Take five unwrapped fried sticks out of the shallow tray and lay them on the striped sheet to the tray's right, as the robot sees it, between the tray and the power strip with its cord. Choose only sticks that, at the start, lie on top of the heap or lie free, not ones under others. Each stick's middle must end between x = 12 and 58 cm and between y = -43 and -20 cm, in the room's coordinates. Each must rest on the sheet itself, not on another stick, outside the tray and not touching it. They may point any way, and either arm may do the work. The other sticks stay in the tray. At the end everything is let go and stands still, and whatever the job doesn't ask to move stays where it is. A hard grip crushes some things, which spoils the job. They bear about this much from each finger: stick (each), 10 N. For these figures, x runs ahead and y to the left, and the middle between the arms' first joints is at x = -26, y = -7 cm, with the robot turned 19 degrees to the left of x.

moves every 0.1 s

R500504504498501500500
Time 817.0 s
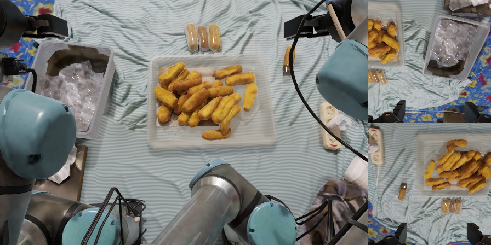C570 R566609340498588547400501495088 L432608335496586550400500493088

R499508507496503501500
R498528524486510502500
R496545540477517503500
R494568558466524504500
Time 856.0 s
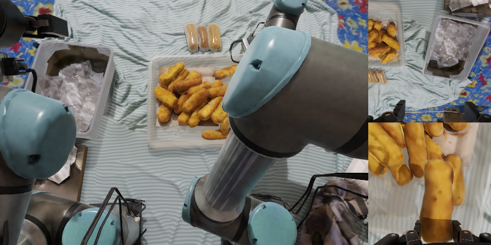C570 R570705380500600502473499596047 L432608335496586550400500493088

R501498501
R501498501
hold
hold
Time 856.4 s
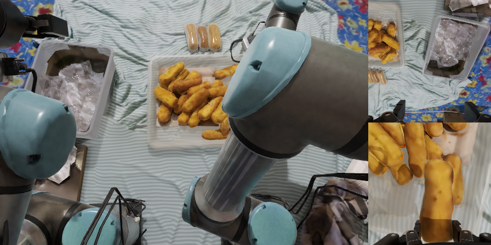C570 R570704380500600502473498596047 L432608335496586550400500493088

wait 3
R503499499
R507497498500502500500
R527496494500505500500
R546496490500508500500
R570497486499512500500
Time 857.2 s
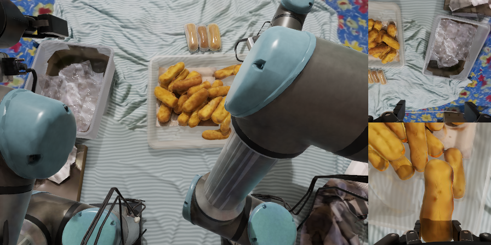C570 R576704379500600502476498597047 L432608335496586550400500493088

R589498482499514500500
R602500479499517500500
R609502477499518500500
R612512476499518501500
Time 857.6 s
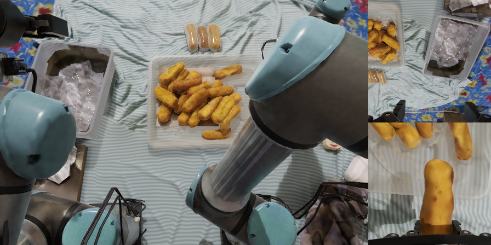C570 R599703375501600501489499599047 L432608335496586550400500493088

R613521476499518501500
R601536478499516501500
R589549481499515500500
R564555486499511500500
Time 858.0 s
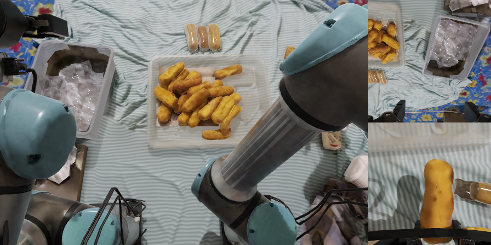C570 R624710371500600501503499600047 L432608335496586550400500493088

R543558490499507500500
R524547493499504500500
R512536496
R506523498
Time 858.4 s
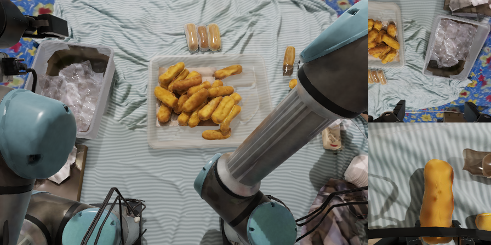C570 R632721369501600500508500600047 L432608335496586550400500493088

R502514498
R500509498500500500508
R499505499500500500508
R499504499500500500508
